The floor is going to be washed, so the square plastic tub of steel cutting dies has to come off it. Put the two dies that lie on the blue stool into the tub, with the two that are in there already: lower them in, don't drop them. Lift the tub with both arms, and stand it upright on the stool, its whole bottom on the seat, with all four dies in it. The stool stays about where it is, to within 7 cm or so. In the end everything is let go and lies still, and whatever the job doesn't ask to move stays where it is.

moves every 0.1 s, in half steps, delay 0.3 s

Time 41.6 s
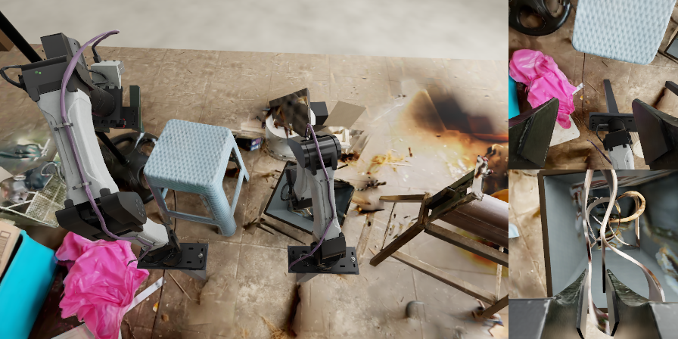C562 R549754365530571564588505453019 L416639355499588547600501500087

R552548466494522491490
R550550465494522491490
R550550457490522490490
R547546452487520491490
R542542452487518491490
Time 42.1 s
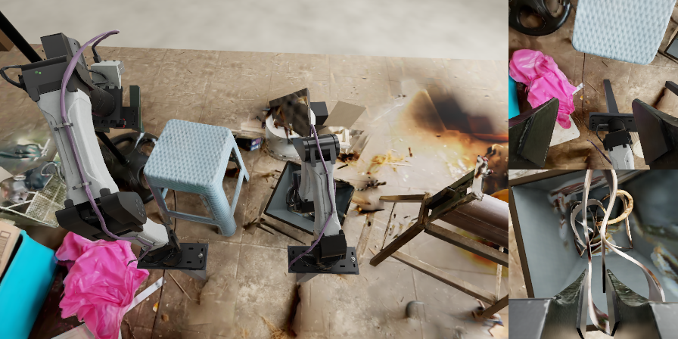C562 R557762364537570561582506443019 L416639355499588547600501500087

R541542450487516491490
R539544449485516489490
R539544446485516489490
R537542448485516489490
R535536449485514489490
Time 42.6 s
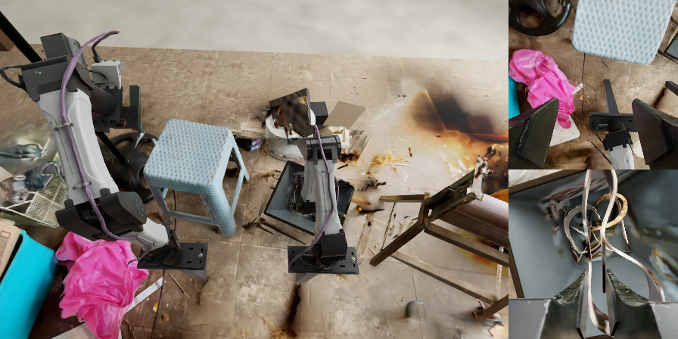C562 R561765364540569559579507439019 L416639355499588547600501500087

R530532448484512491490
R527530448484512491490
R526530447484512491490
R525530449484510491490
R526530447484510491490
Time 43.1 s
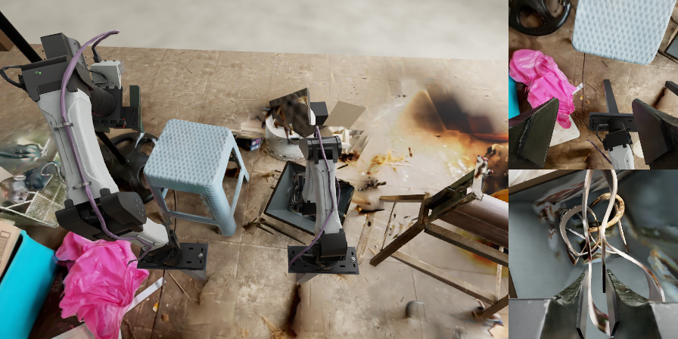C562 R562767364542569559577507437019 L416639355499588547600501500087

R522528452484510491490
R516518467490508493490
R510508483494504495490
R504506488494502498490
R501504491
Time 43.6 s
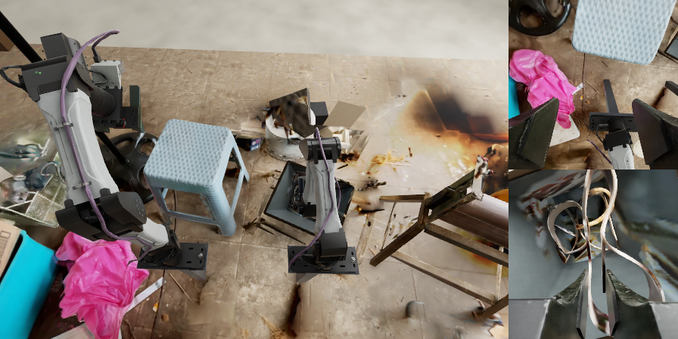C562 R565770360546570555575502434019 L416639355499588547600501500087

R499504492
R497504493
R498502496
hold
hold
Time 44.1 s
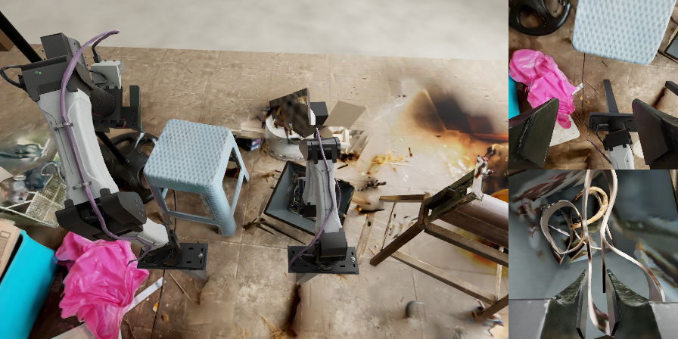C562 R566770358548571552574500433019 L416639355499588547600501500087

hold
hold
R498498503
R499498504
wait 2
R498498503
R504520508
R513542512
R519570514500502500490
R525584510
R520574510
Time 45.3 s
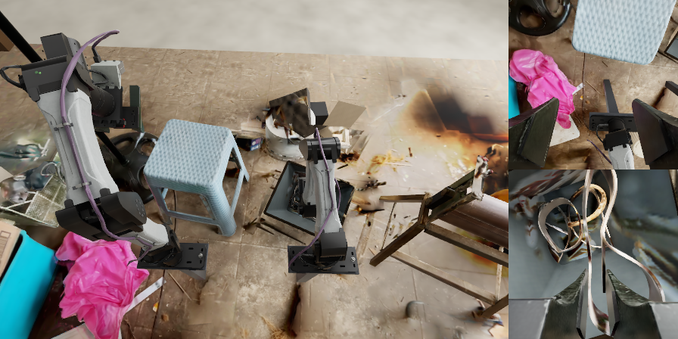C562 R566772358548571552574499433019 L416639355499588547600501500087

R518572513502498501490
R519574518
R516574519
R515576521500494503490
R511578523500494503490
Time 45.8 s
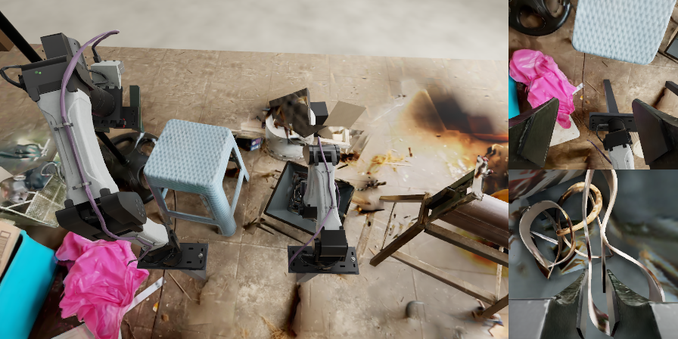C562 R571787361551571549570498429019 L416639355499588547600501500087

R505566514499494502490
R501572508495492504490 L519510508501502498471
R502576504495492504490 L540522516501504498471
R501572498492492504490 L560534523504506498482
R496560495492494504490 L573534528507506497500
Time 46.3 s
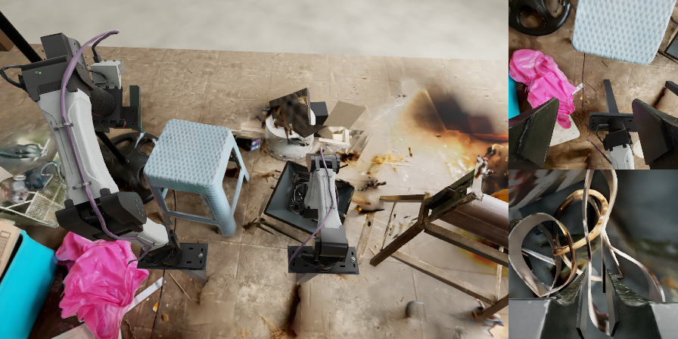C562 R575801368552569551569501428019 L416639355499588547600501500081

R493544493492492504490 L572526530513504499500
R491540496493492503490 L570524536516500499500
R490538497495492504490 L571526539516500499500
R489536495495494504490 L571528539515500496500
R490530490493494503490 L548516532514496498500
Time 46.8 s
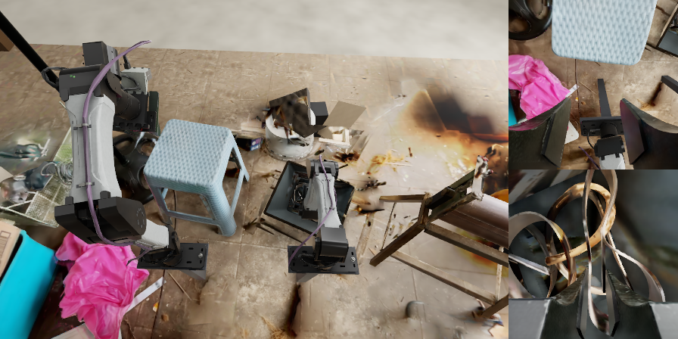C562 R576811370552569550570500428019 L429647359505590544600498492058

R491522486493494503490 L548516532514496498500
R492518484495494504490 L554516534515498496500
R492514484495494504490 L570526536514502495500
R491514486496494502490 L553518529512500497500
R489514487496494502490 L553518533512498497500
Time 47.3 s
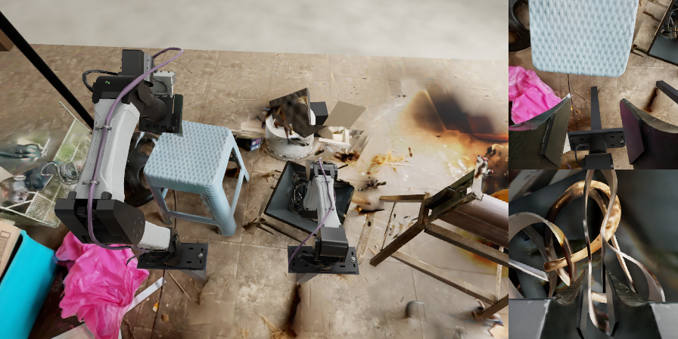C562 R576814371552569550570500428019 L442654364508588547599497489058

R491512489498494503490 L557526537512498497500
R495508494 L571538539511502495500
R496502502 L555534533507500497500
R496500505 L553536536507500497500
R496500505 L556540538508500496500
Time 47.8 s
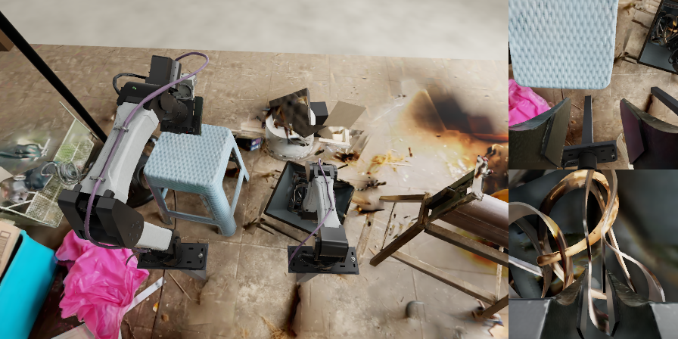C562 R576816369551571549570499429019 L454659368512586550599496484058

R498500503 L568550539508502496500
L553542533505500496500
R498500503502500501516 L551542535508500496500
R499500502502500501516 L555544537509500494500
R502500501500502500514 L567554536508502496500
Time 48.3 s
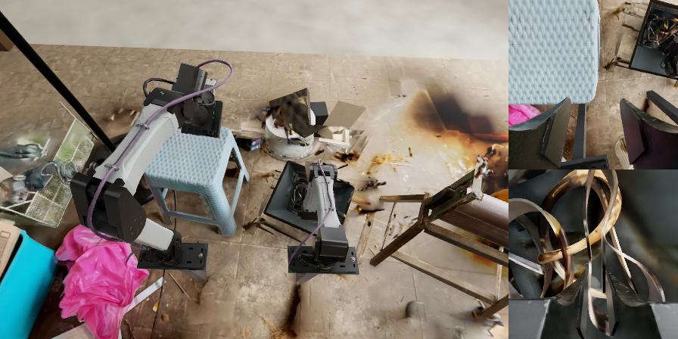C562 R575816369550571550572499430019 L466667372515585551598495479058

R499502494 L554546531505502496500
R500504490 L551548532508500496500
R500504490 L553552533509500494500
R501504488 L564562534509502494500
R500504490 L552552527507502497500
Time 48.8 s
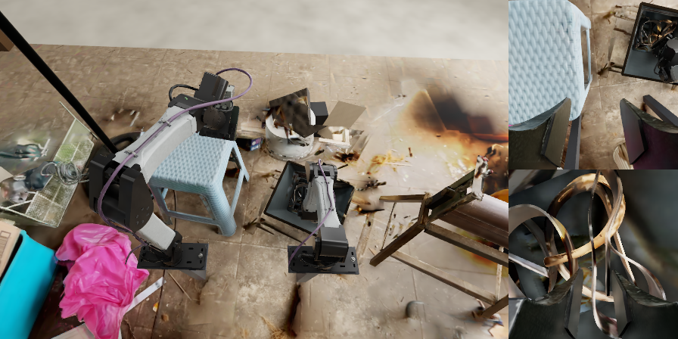C562 R575815371549570552572501431033 L476676376518584551597493476058

R500504490 L548552530508500496500
R500504493 L549554531508500496500
R501502496 L557568534509502494500
L547558524505502496500
R503486500 L544560522505502496500
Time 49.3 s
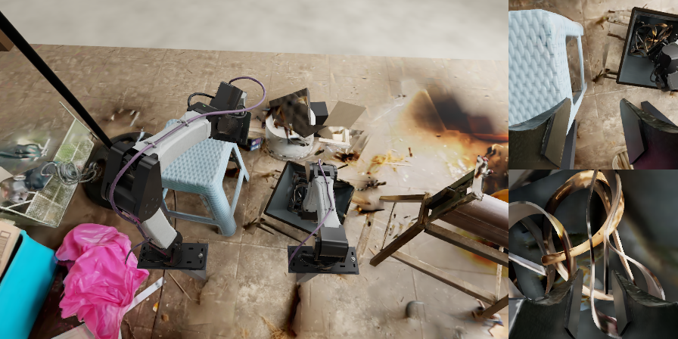C562 R575816370549571551572500430033 L485685380521583552596492473058

R503472502 L546558526509500494500
R504460505 L553572529509502494500
R503458520506500499500 L540564519505500496500
R505442538511500498500 L539564521505500496500
R505430538511500498500 L541564522508500496500
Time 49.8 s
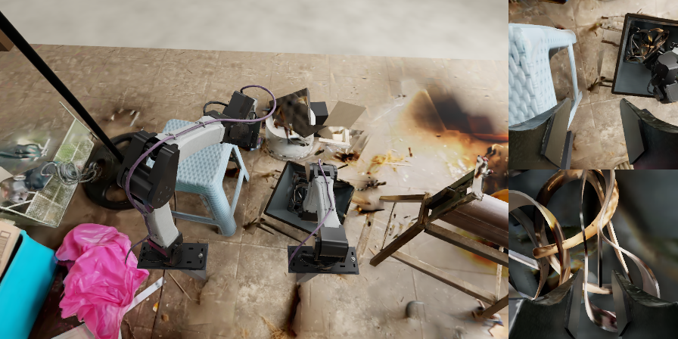C562 R575816366549573548572497430033 L494697384524581553595491471058

R506416536511498498500 L547576524508502496500
R506428544514498498500 L538564515505502496500
R510426544516498499524 L535566516505502496500
R516422539515496503524 L538566520506500495500
R522408531512494504515 L545580520506502495500
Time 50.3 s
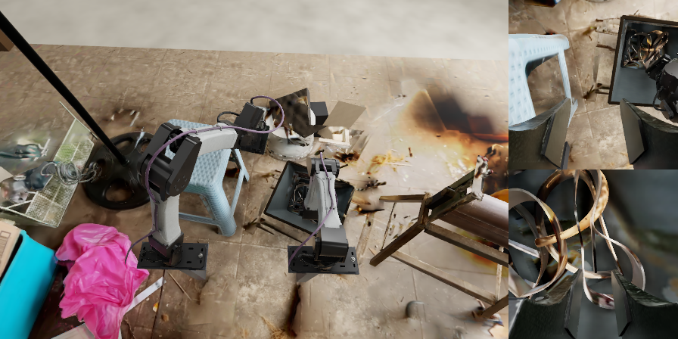C562 R574808365549574546572496430033 L501710386526581553594491468058

R519422538515492503500 L537564514505500496500
R519418546516488504500 L540558519509502494500
R518414540516484509500 L548552530511500491500
R525400530513484509500 L554566534511502491500
R521416540514486508500 L546552528509500494500
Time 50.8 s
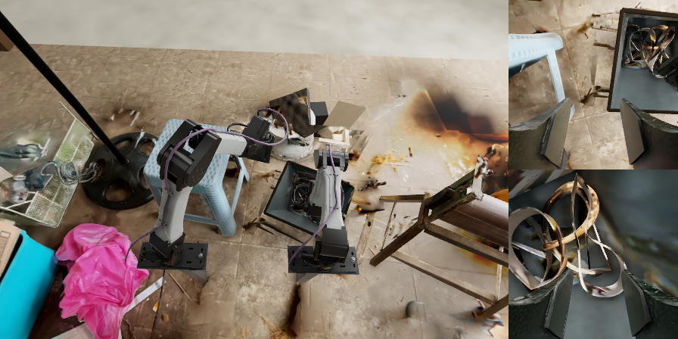C562 R578797364548575546571498429057 L505725387527582551594491466058

R526420543517482510500 L546548528510500493500
R529422535515478513500 L553546533511500491500
R540416519513476517500 L559560538511502491500
R534430525513478512500 L546552526509502494500
R531450525511472515500 L542554520507502493500
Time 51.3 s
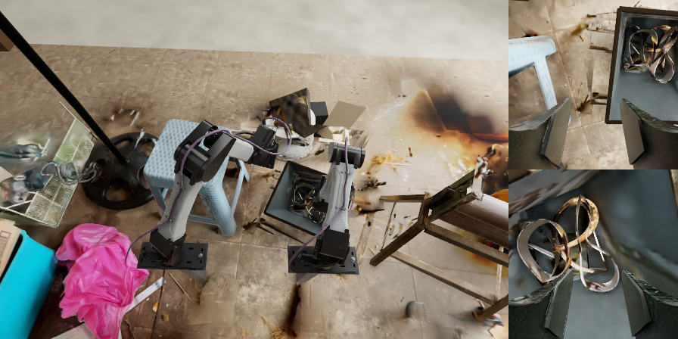C562 R582785365541577549573505431057 L511738389528581551593490465058

R529472514508466520500 L546556526509502494500
R536478504505464524500 L557566534511502491500
R533476509507470517500 L545554523507502493500
R534480522510466517500 L543558516506502495500
R534488525510462520500 L545558520507502493500
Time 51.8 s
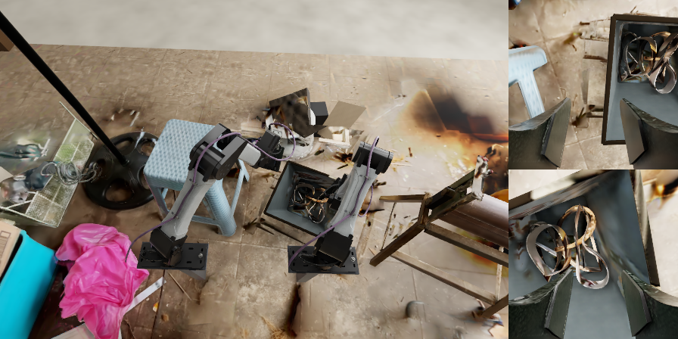C562 R592777363530579553575514436057 L518750393531579552592489462058

R539492521509462521500 L552564527509502491500
R536490511509470519500 L543558516506500495500
R521492505506470519500 L535552510504500495500
R506494505504470518500 L533542512505500494500
R507494510505472516500 L532538513506500495500
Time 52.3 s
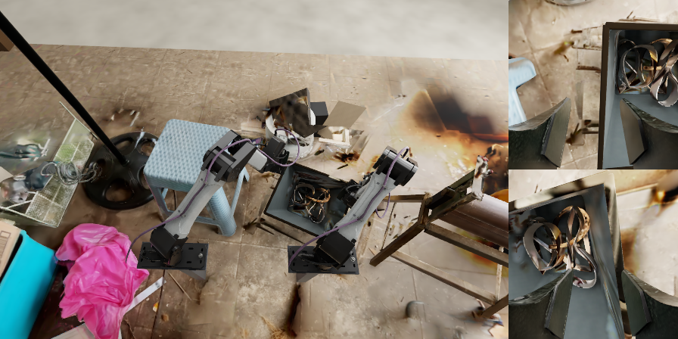C562 R603777363515581556579524444057 L524763396533578553591488460058

R507494507507476515500 L527536510505500496500
R506496502506480512500 L524534505
R500498500506482512500 L521528505
R496500502505482511500 L519526504
R496500502505484511500 L516526504502500497500
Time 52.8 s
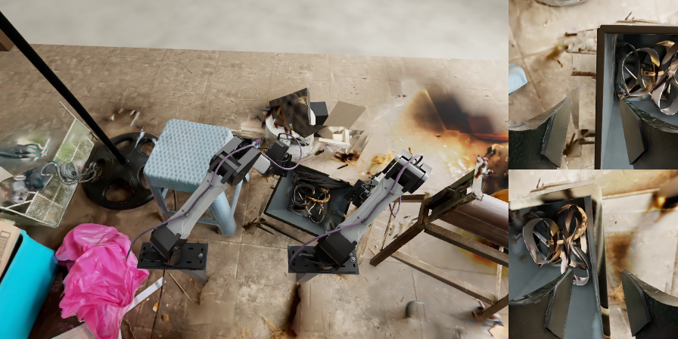C562 R608778362503582557582530451057 L528770397535577553590488459058

R496502502505484511500 L514528501
R496504499506486512500 L514530501
R491506499506488512500 L513524499
R487506498506488509500 L510520497
R481506499506490509500 L507516493
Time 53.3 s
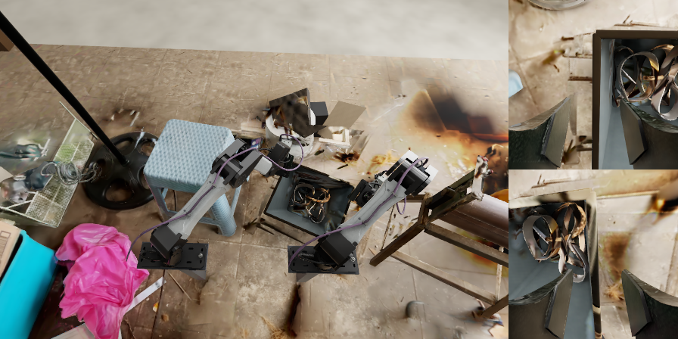C562 R611777362498582557583533455057 L530773399536576554590487459058

R482506502504490508500 L507516493
R483504503505492506500 L507514493
R485504504505492506500 L507514493
R488504503505492506500 L506514495
R493502503505494504500 L504508498
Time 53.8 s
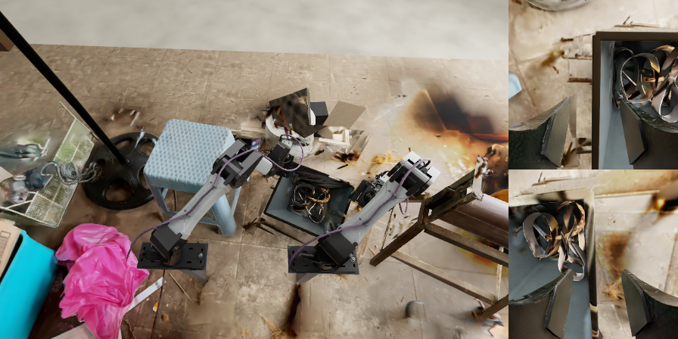C562 R611778362496582557583534457057 L531774399536576554590487459058

L503502502
L503494507
L503494507
L503494507
L501496506
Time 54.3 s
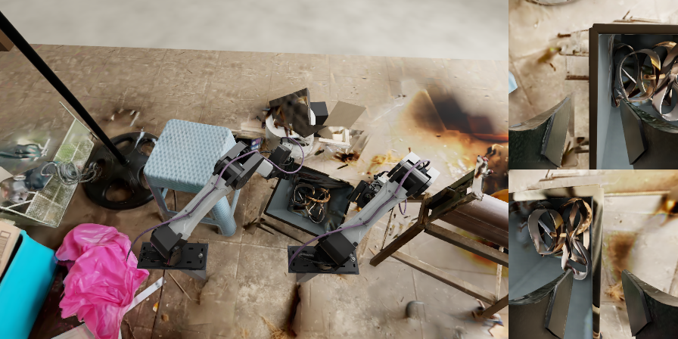C562 R610778362491581559584537461057 L532777397536577553590487458058

L502496504
hold
hold
hold
R494520501 L501518498497500493500
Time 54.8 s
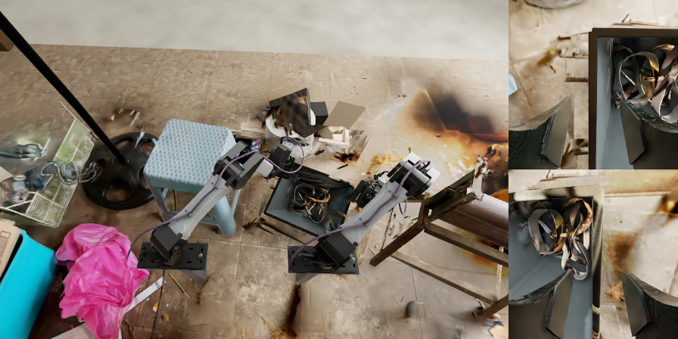C562 R610778362491580559584538461057 L532776398536576554590487459058

R489538502 L502538497493500485500
R484554505 L505556494491500479500
R483556513 L506568485485502477500
R492546521 L508560486485504477500
R497536528505502494500 L512546494488504476500
R505520528505502494500 L512520501492502480500
R509508521505504494500 L510504503495504484500
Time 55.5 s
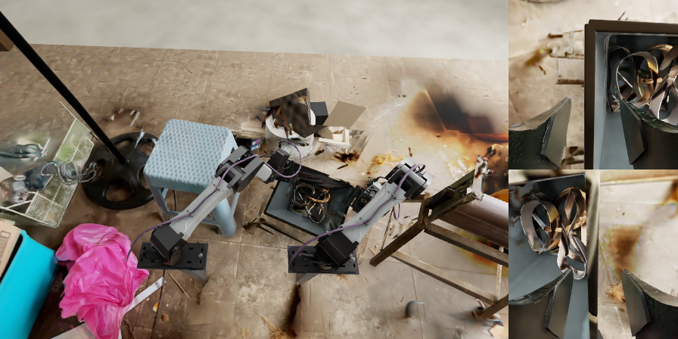C562 R606787360489581557583539460057 L533785397541574553589479460058

R512500518502504494500 L507496500495504489500
R511498515502504494500 L504496501496504492500
R508498513 L500498500496502495500
R508500513 L500500500496502495500
R507500510501502496460 L497500500496502495460
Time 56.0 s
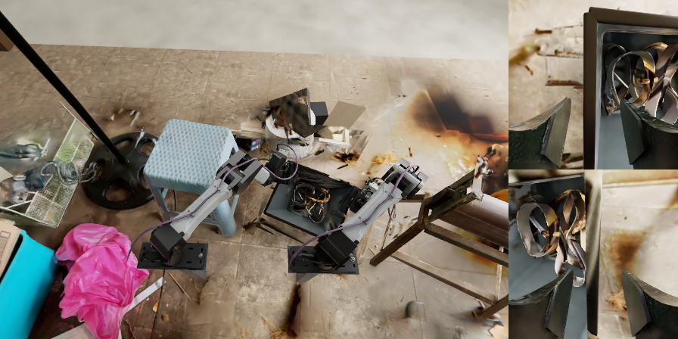C562 R605791362489581558583539461057 L535789396546573550587472460058

R505500506500502497460 L498500499498502496460
R506500502500502497460 L498502499498502499460
R503502500498500499481 L501502496500502500480
R501502498498500499491 L501504496499502502491
R505502496 L501500496
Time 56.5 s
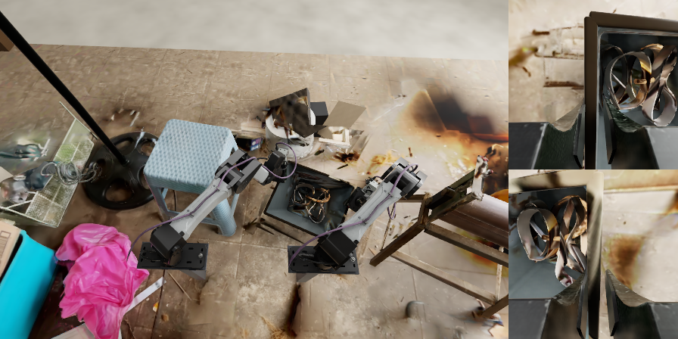C562 R606790363491580559583538461013 L535789397549572549586469460014

R504502498 L500500497502502504500
R504502498
R504494498 L500492497
R504486498 L500484497
R502466497 L500466497
R502448497 L498448496
R506426499 L500426497
R513404507 L505404504
R524410522506498495496 L515404516506504502496
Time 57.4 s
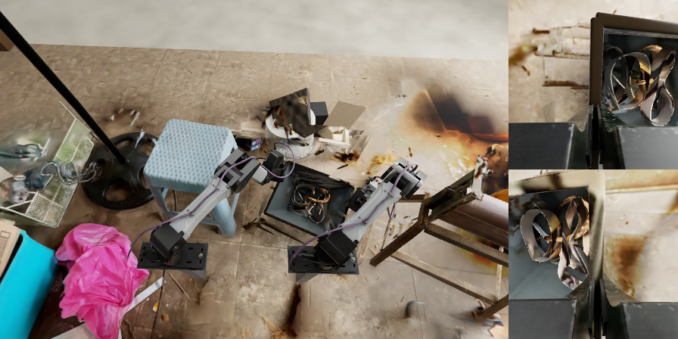C562 R605790363491580559583540460004 L534789397549572549586466462004

R533418536510498493496 L526408529510504497496
R540426551516498492496 L532412541515504496496
R541428552519498491496 L533412543516502495496
R541428552519498491496 L533412543516502495496
R541428552519498491496 L533412543516502495496
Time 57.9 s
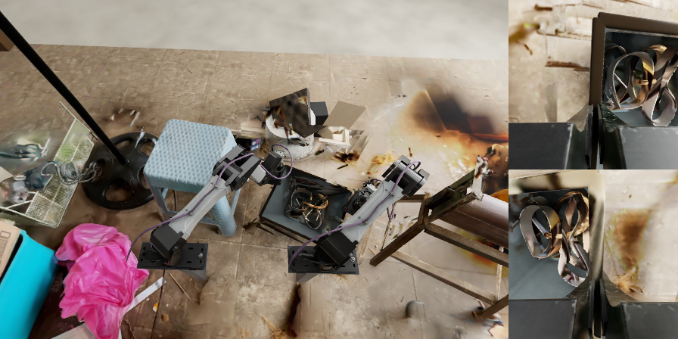C562 R600787356489585552582538456004 L530788391547577544587467464005

R543432553519500491496 L534414545518504496496
R543436556521500491496 L535418547519502494496
R540446554521500491496 L533428546519502494496
R534458545520500490496 L527444537516502495496
R527474532514500491496 L518462526512504494496
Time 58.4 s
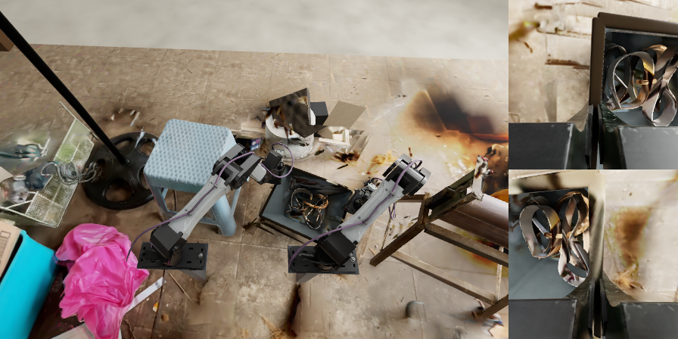C562 R601785356488585551582538456004 L530785391546578543588468465005

R520488520509500491496 L513482512506504495496
R515498511505500494496 L508496503
R513502507503500492496 L506500499
R513502507503500492496 L506500499
R513502507502500494496 L504500501
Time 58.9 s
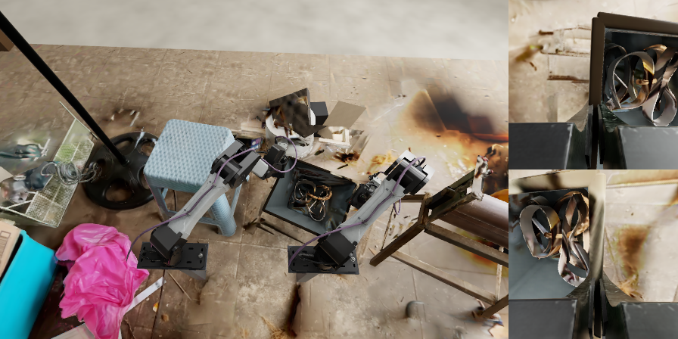C562 R604778362489581557582540459004 L533777397547574549587469462005

R513502507502500494496 L504500501
R511502505502500494496
R512502504 L503502500
R510502503 L504502498
R510502503 L502504497
R509504501 L502504497
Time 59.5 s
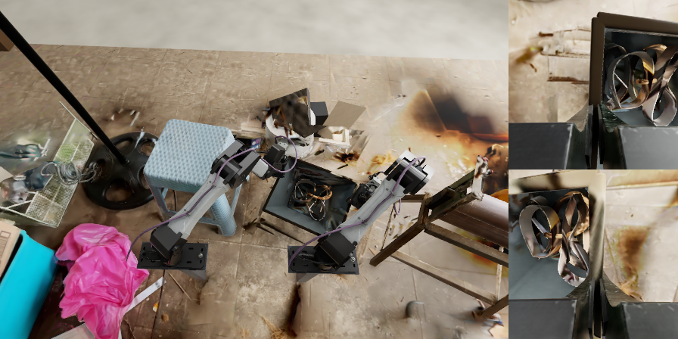C562 R604778362489581558582540460004 L533777397547573549587469461005

R507504500 L501504496
R507504500 L501504496
R507504500 L501504496
R506504499 L501504496
R506504499 L500504497
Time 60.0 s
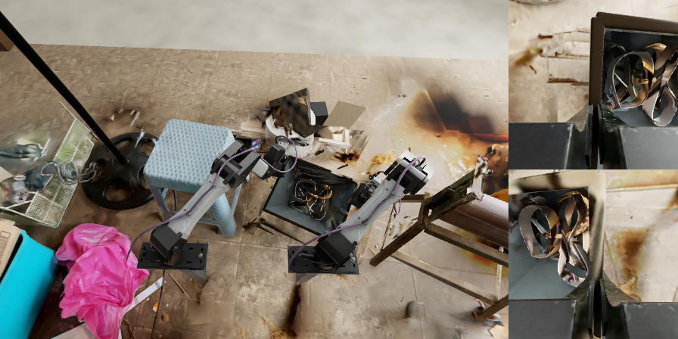C562 R604778363490580559583540460004 L534777397548572549587469461005

R503504500 L500504497
L500504497
L500504497
L500504497
R501502498 L500504497
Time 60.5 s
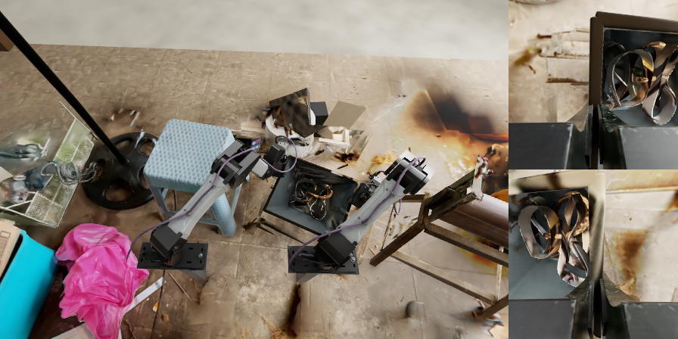C562 R605778363490580559583539461005 L534777397549572549586469460005

R501502498 L500504497
L498504499
L498504499
L498504499
R498482499 L497484498
R498462499 L495462496499496502496
R496424502498498499496 L491426496
R495386504 L488388496499494502496
R497350510502498501495 L492346504
R502332521 L495322514507494500496
R499328522506498502495 L492316514509494501496
R489336515505498504495 L484324508505494504496
R479346502501498508495 L477338498501492506496
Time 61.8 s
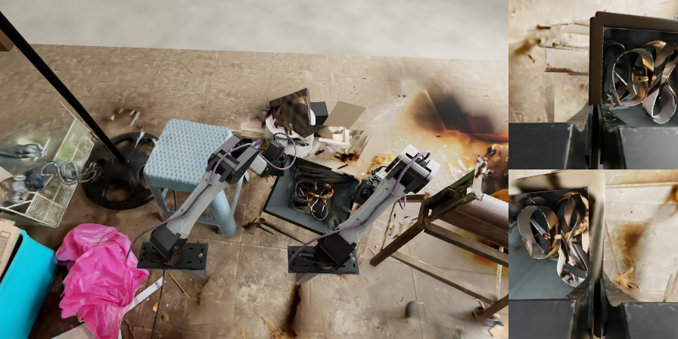C562 R604766362490582556585536461005 L532766394548574547587467463005

R470356491496498512494 L471348489497492508496
R465362484492498514494 L467354481496492509496
R463360486492498514494 L464352481493492510496
R469352492493496513494 L466348485496490509496
R474342498497496510494 L468340489498488506496
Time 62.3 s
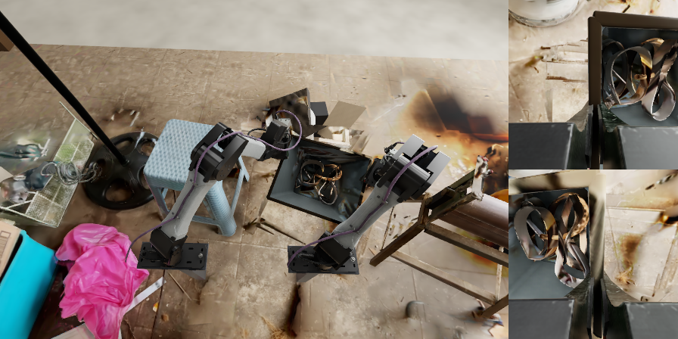C562 R606735368492579560588534466006 L533734397550570552586466463005

R473336503499496509494 L466332495501488506496
R470332503500498510494 L464324499503490507496
R460332504502498511494 L454322499503490507496
R463376500502500511494 L457364498504492508496
R452380498501498513494 L447366494504492508496
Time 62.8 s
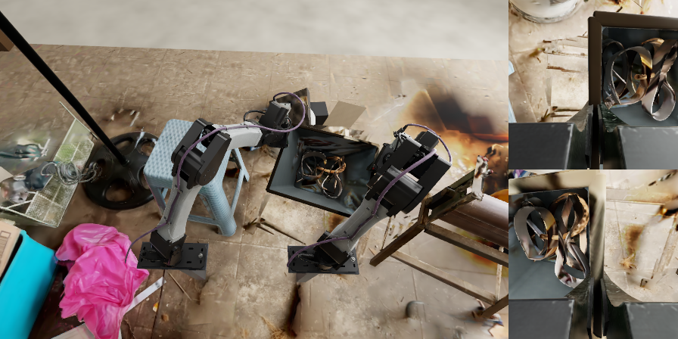C562 R604710368489582557588534468006 L530710394547572550588466467005

R436380496499498512494 L430368491501492508496
R419366496498498513494 L414352490501490508496
R430384494502500511494 L428372490504494508496
R418384498503500512494 L417370492508494506496
R406392497503500512494 L406376494508496506496
